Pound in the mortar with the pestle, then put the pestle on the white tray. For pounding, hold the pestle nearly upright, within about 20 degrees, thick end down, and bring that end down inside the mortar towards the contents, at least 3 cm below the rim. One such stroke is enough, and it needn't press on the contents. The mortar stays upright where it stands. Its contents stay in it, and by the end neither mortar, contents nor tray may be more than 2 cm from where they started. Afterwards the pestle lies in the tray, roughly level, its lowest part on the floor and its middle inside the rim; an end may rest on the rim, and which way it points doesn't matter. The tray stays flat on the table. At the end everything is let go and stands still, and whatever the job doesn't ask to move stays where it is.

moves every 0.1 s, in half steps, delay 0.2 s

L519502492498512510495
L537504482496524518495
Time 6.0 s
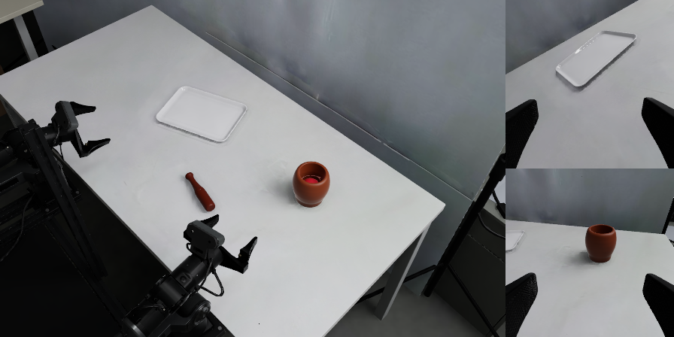C550 R493739404556520581582500443100 L395748498576533556543540419100

L564502473493540528491
L582494466494550532493
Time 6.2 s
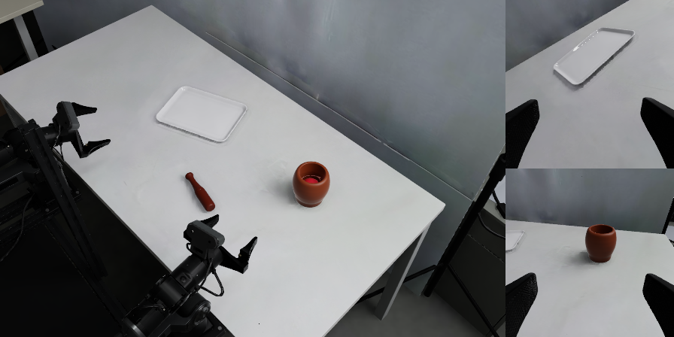C550 R493739404556520581582500443100 L396749498575535555541541418098

L596494461493554534492
L600496461495556535494
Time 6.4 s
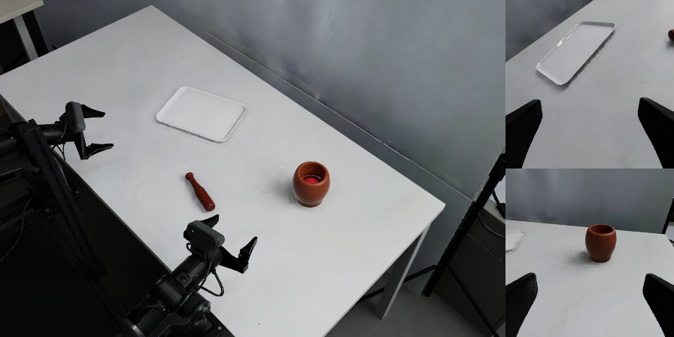C550 R493739404556520581582500443100 L399752496577544546528541414092

L607502460495556535492
L612506460495558535494
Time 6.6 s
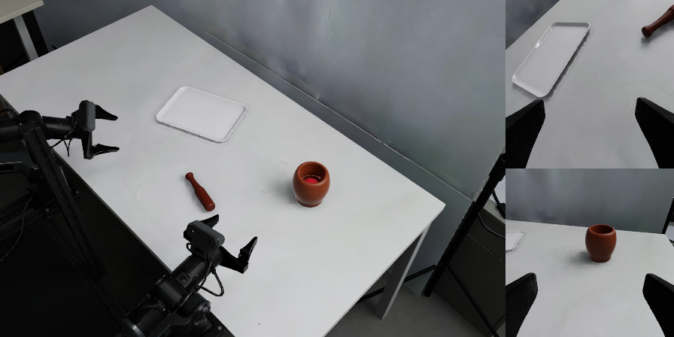C550 R493739404556520581582500443100 L408752492576557529504541409086

L617512458495558535491
L619518454495560535494
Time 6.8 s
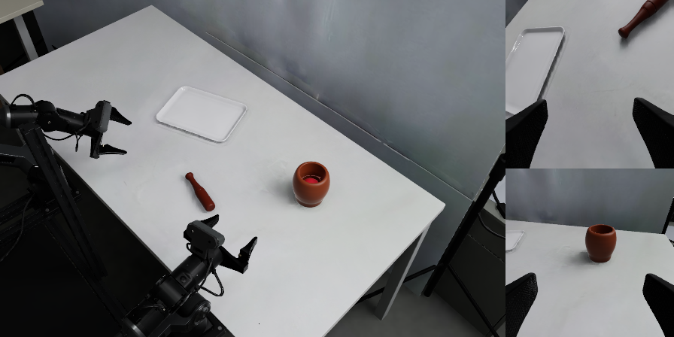C550 R493739404556520581582500443100 L414753489574565519489539409082

L618528452493562534492
L617534449491562533494
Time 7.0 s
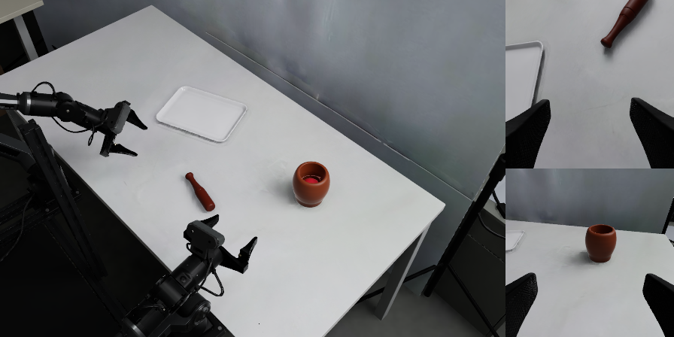C550 R493739404556520581582500443100 L426754485567574503465535413075

L615536448490566531491
L615538448489566528493
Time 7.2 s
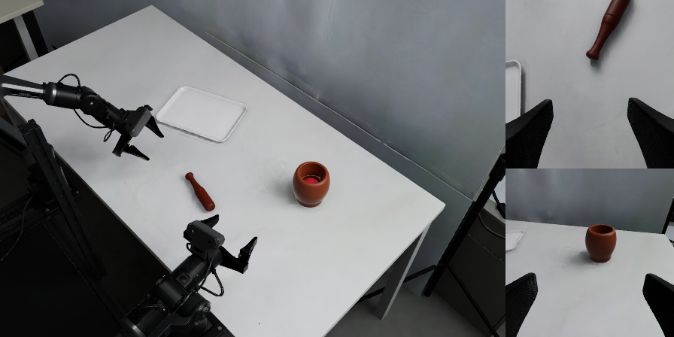C550 R493739404556520581582500443100 L436757482557581491447528420070

L597534455488558521500
L576530461489548515500
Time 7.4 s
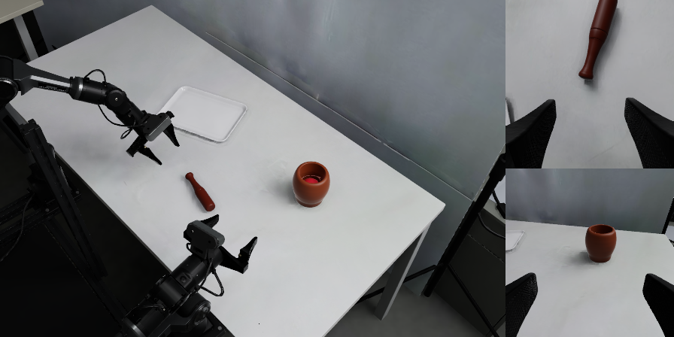C550 R493739404556520581582500443100 L446760479547586479431521431064

L542518471491530509500
L520506481494514504500
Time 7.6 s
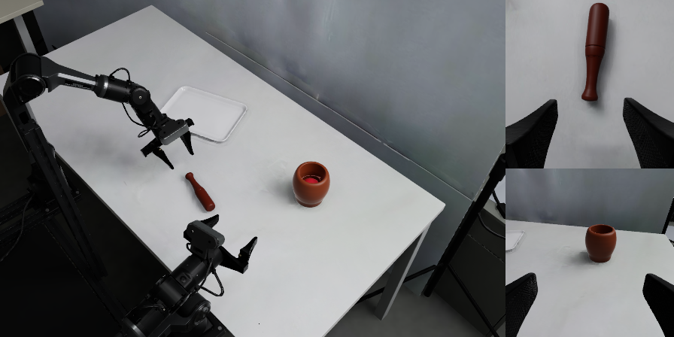C550 R493739404556520581582500443100 L453763476539587472422516440062

L507500486495506502500
L503498488
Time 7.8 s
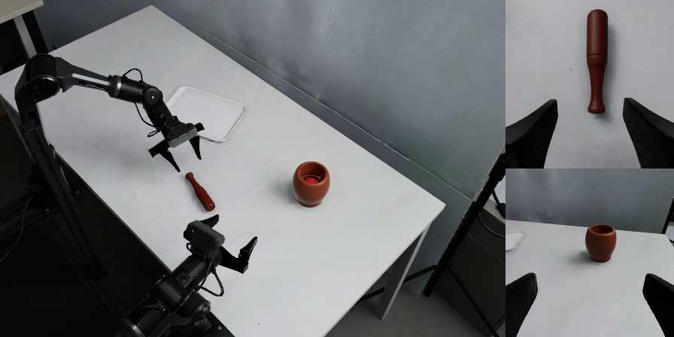C550 R493739404556520581582500443100 L457765475534588467416513448062

L502498490
L504498491
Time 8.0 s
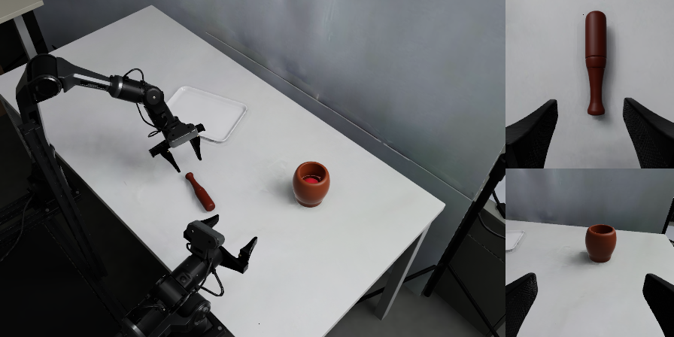C550 R493739404556520581582500443100 L458765474533588466415512449062

L503500493
L503500495
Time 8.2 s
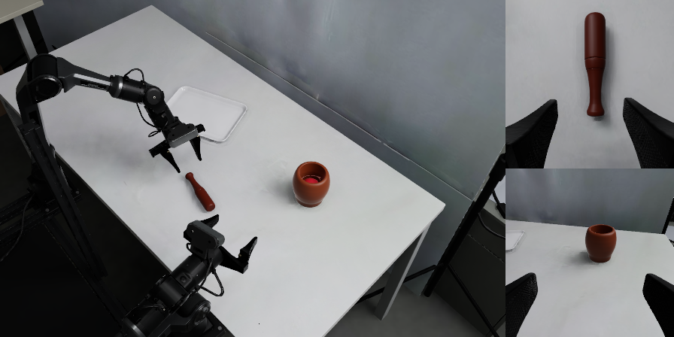C550 R493739404556520581582500443100 L458765474533588465415512449062

hold
hold
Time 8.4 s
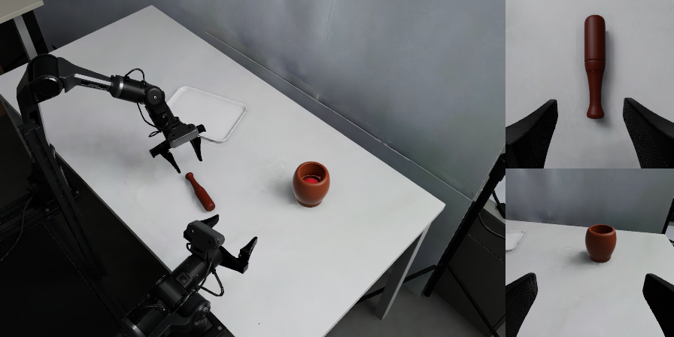C550 R493739404556520581582500443100 L458765473533587464414511449062

hold
hold
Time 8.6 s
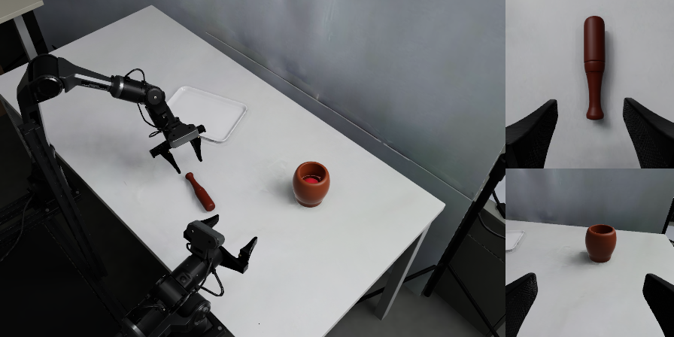C550 R493739404556520581582500443100 L458765473533587464414511450062

L508522488500500509480
L514546476500500518480
L514566471500500524490
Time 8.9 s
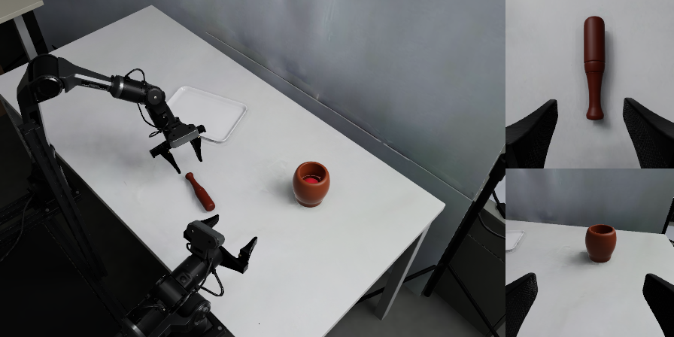C550 R493739404556520581582500443100 L458765473532587463414511450057

L511574476501500525500
L507564486503500517500
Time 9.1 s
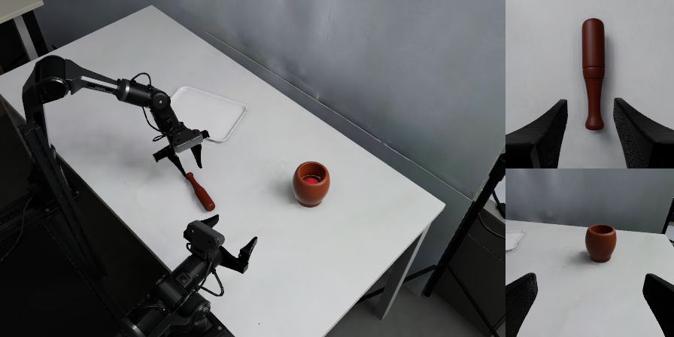C550 R493739404556520581582500443100 L460768471529588463414508450043

L503550493503500508500
L503534499
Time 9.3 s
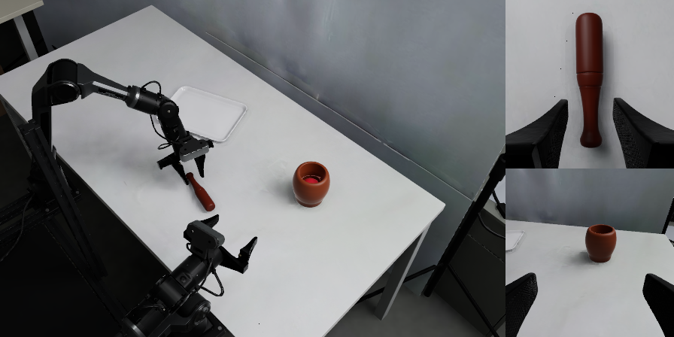C550 R493739404556520581582500443100 L461776468521590462413500451042

L505524503
L503516504
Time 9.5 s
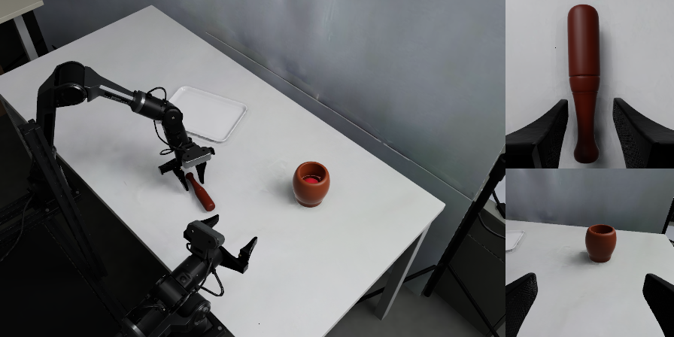C550 R493739404556520581582500443100 L461780466518591462413497451042

L501510503
L498508504
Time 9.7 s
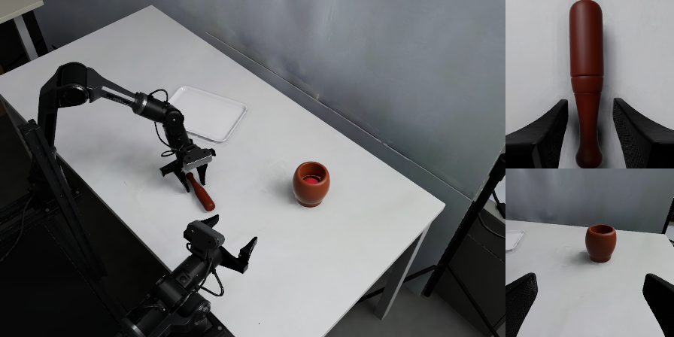C550 R493739404556520581582501443100 L461781467518591462413497451042

L498506504
L496506503
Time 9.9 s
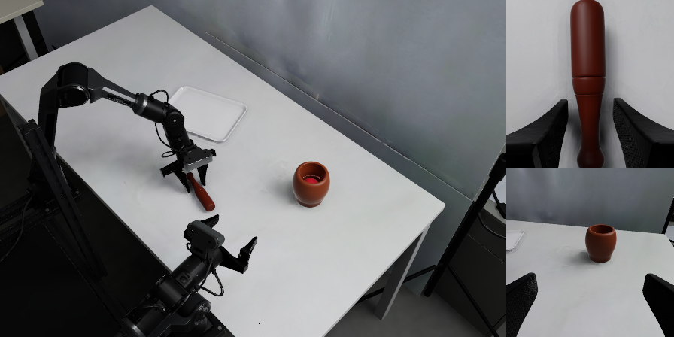C550 R493739404556520581582501443100 L462781467518591462413497451042

L496506503
L496506503
hold
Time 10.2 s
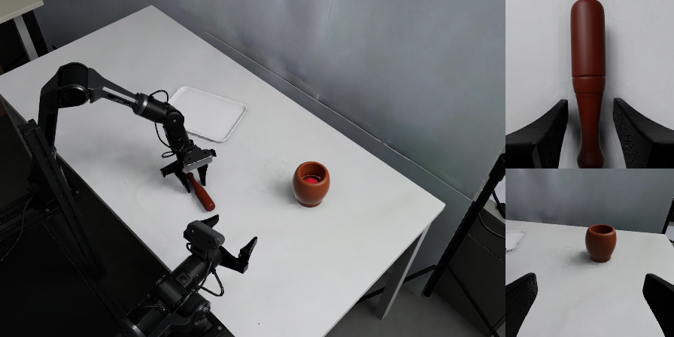C550 R493739404556520581582501443100 L461782467519591463413498451042

hold
hold
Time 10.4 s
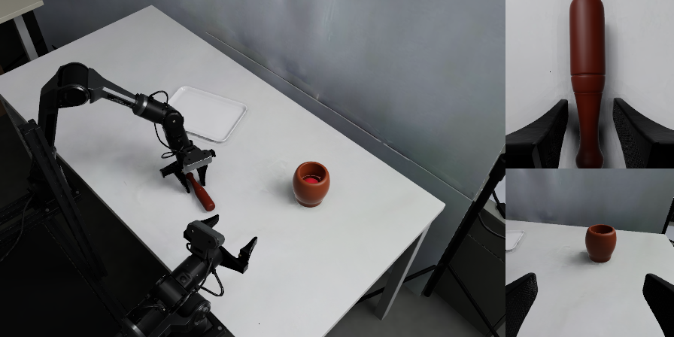C550 R493739404556520581582501443100 L461782467519591463413498451042

hold
L500498500500500500460
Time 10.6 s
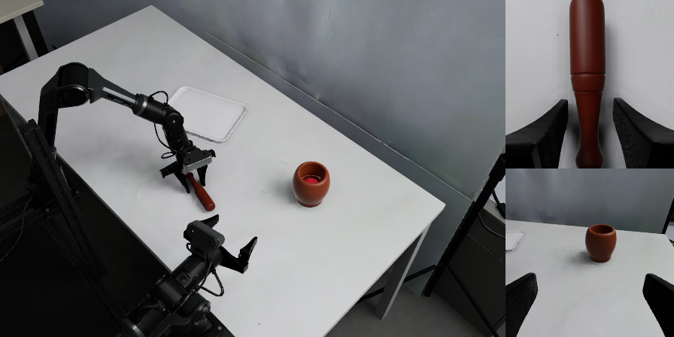C550 R493739404556520581582501443100 L461782467519591463413498451042

L500498500500500500460
L500498500500500500474
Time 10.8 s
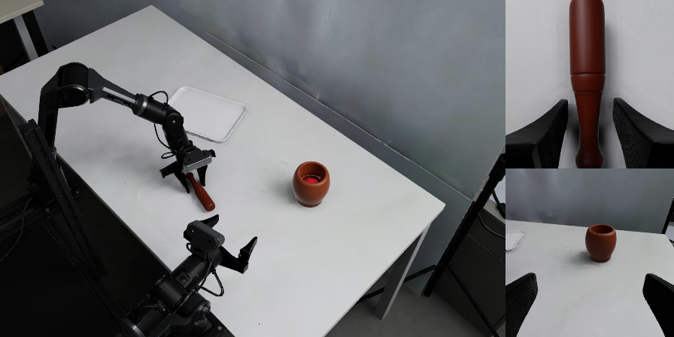C550 R493739404556520581582501443100 L461782467519591463413498450034

L500498500500500500479
L500498500500500500479
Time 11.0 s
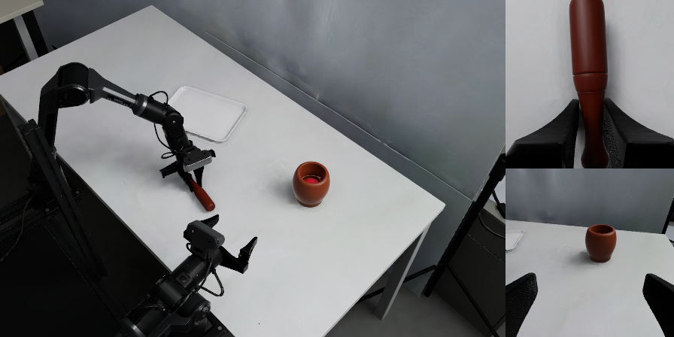C550 R493739404556520581582501443100 L461782467519591463413498450021

L500498500500500500479
L516478499510510494490
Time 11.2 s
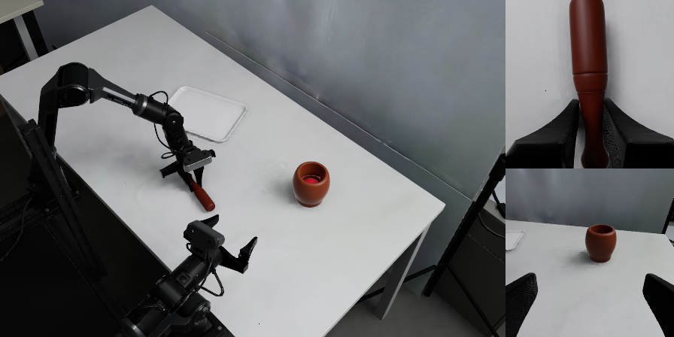C550 R493739404556520581582501443100 L461782467519591463413498450021

L531458499520520490490
L555430500533534482490
L574408502542540476490
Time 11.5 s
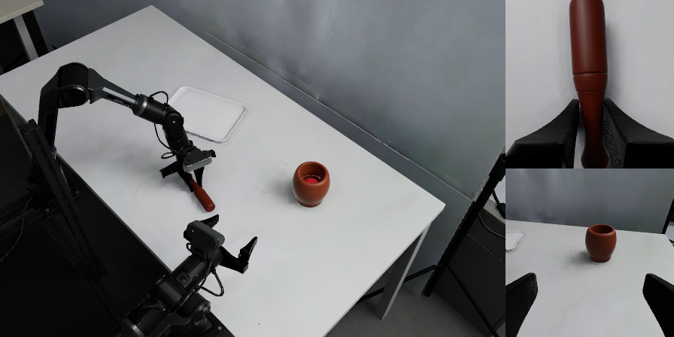C550 R493739404556520581582501443100 L462782467519592465412500453021

L581402501548542474490
L583402502550542473490
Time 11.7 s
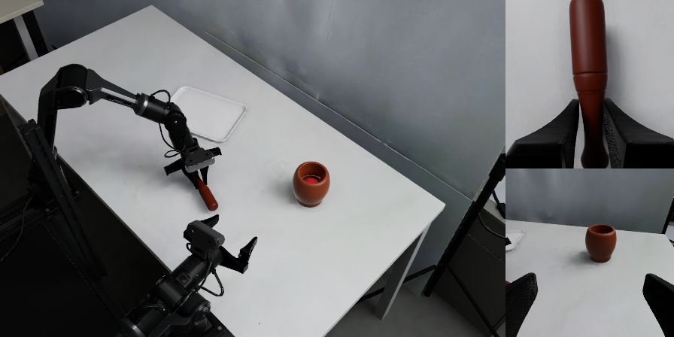C550 R493739404556520581582501443100 L467777466521594471408509462021

L583406502552540474490
L583410502554540475490
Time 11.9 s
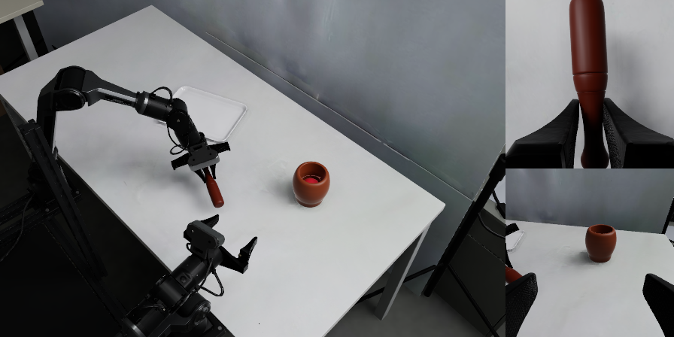C550 R493739404556520581582501443100 L472771466524595478405517473021

L584416500555538477490
L584418500558536476490
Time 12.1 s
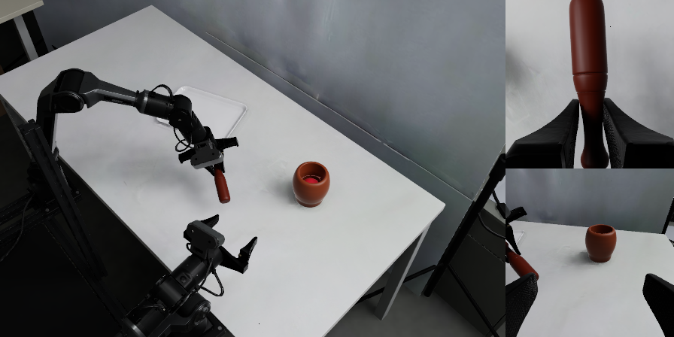C550 R493739404556520581582501443100 L481761466531595491405530492021

L584418500558534475490
L586416501560534475490
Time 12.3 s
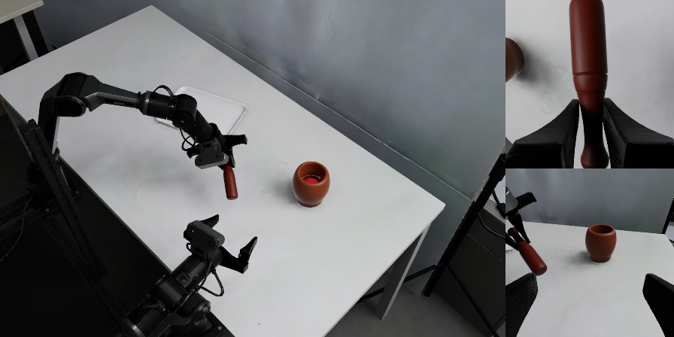C550 R493739404556520581582501443100 L488755465537593501407537507021

L586416501561532474490
L585416498561532474490
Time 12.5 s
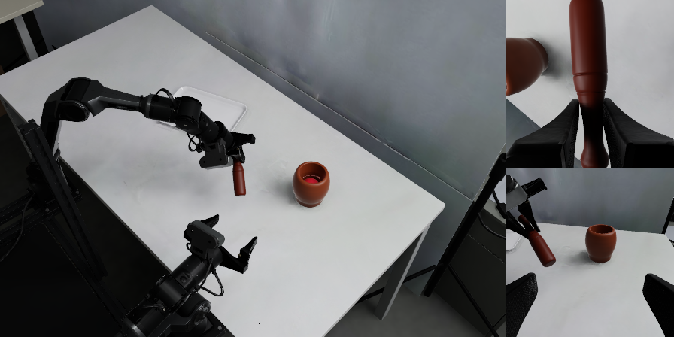C550 R493739404556520581582501443100 L493750464542590508410540519021

L583420497561530474490
L584422495564530473490
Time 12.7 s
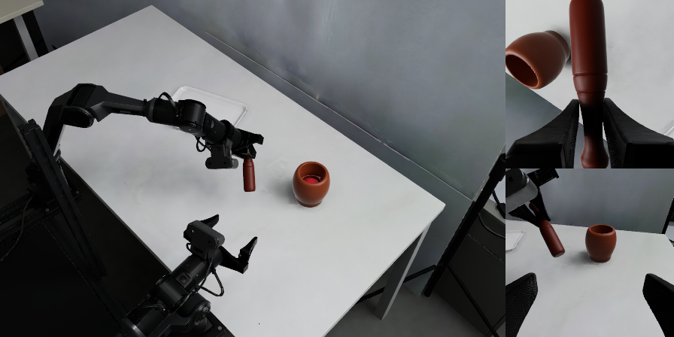C550 R493739404556520581582501443100 L501744464550585518416542534021

L587430495564528473490
L591434490564528473490
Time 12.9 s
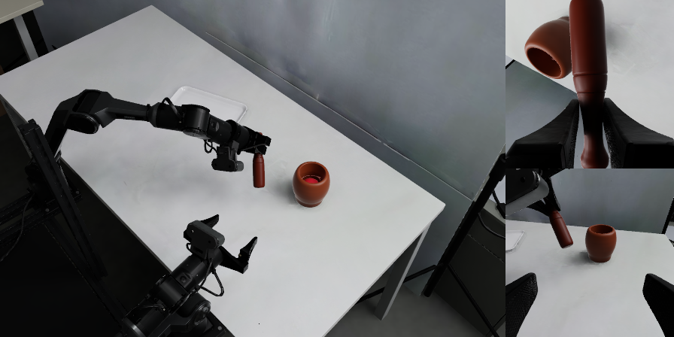C550 R493739404556520581582501443100 L508739463557578526422541548021

L590444487564530473490
L588454486566530474490
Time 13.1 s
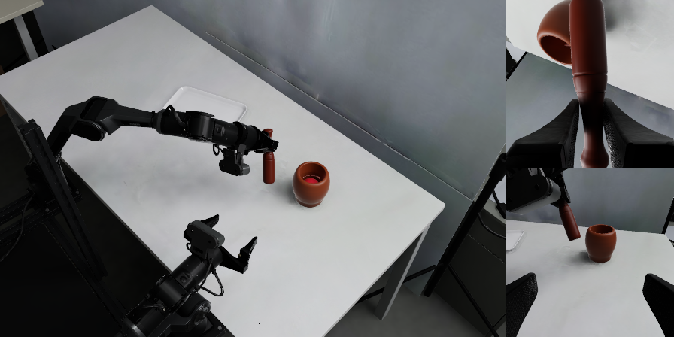C550 R493739404556520581582501443100 L516733462566567535431534564021

L587468484566530474490
L586480483567530474490
